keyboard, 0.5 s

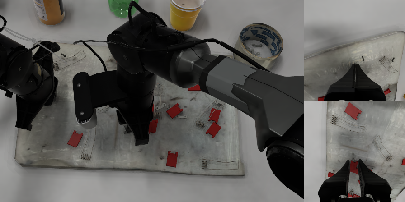R 8 658 288, -2 100 -7, -18 7 98, 16. L -139 683 344, 12 96 25, 22 -27 94, 0. Camera 710, 6 89 44, 100 -7 0

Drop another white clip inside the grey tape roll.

R> a7 f10 s5
